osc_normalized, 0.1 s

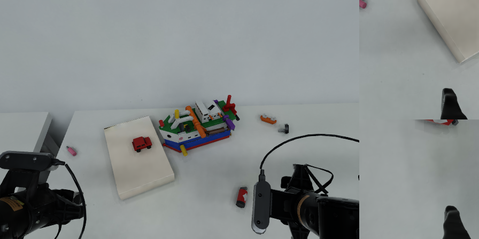R 243 -184 111, 54 -13 -83, 82 -14 55, 37. L 224 261 175, 60 -8 -80, -13 -99 0, 33. Camera 37 36 585, 68 1 -73, -1 -100 -3

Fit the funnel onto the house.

[0.002, 0.027, -0.018, -0.073, 0.007, 0.087, 0.24, 0.000, 0.000, 0.000, 0.000, 0.000, 0.000, 0.32]
